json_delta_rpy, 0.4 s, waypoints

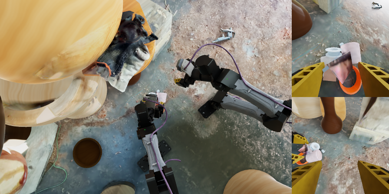R 256 -144 167, 64 32 -69, 48 -88 4, 75. L 230 40 57, 34 -67 -66, -77 -60 22, 72. Camera 174 145 994, 11 -9 -99, -64 -77 0

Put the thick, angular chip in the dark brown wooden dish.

{"right": {"position": {"x": 0.0, "y": 0.0, "z": 0.1}, "grip": 0.82}, "left": {"position": {"x": 2.2, "y": -2.7, "z": -1.0}, "rotation": {"roll": -0.4, "pitch": 0.2, "yaw": 0.0}, "grip": 0.74}}
